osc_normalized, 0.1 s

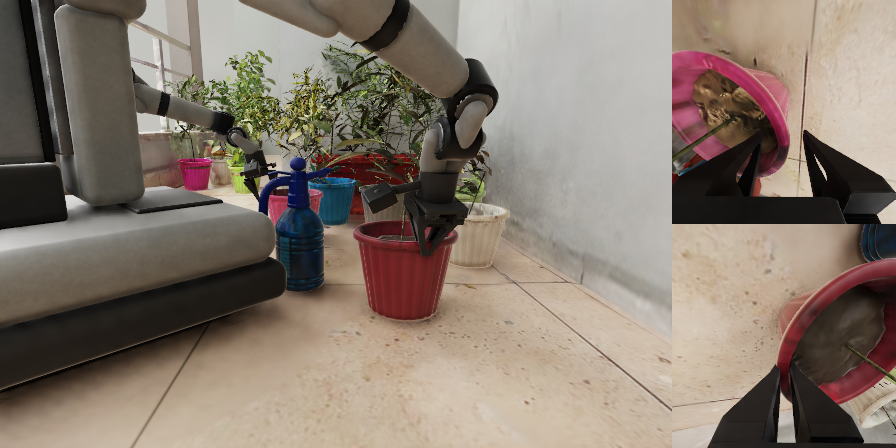R 340 -416 141, 11 21 -97, 51 83 23, 10. L 472 247 130, 19 -18 -97, -71 65 -26, 50. Camera -193 -782 330, 66 72 -23, 74 -68 0

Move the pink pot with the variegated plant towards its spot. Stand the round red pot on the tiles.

[0.001, 0.000, -0.006, 0.000, 0.000, 0.000, 1.00, 0.002, -0.003, 0.001, 0.000, 0.000, 0.000, -0.12]
